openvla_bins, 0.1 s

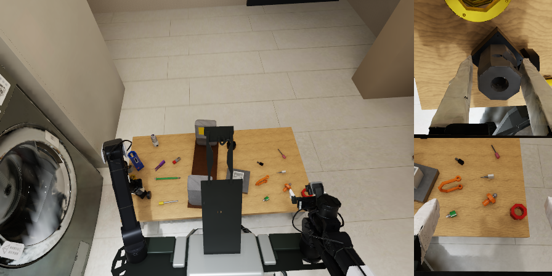R 389 209 924, 0 -44 90, 99 -12 -6, 101. L -353 267 1194, 20 45 87, 95 -32 -5, 47. Camera 1439, -3 -56 -83

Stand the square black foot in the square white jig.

128 128 128 128 128 128 255 128 129 128 128 128 128 115
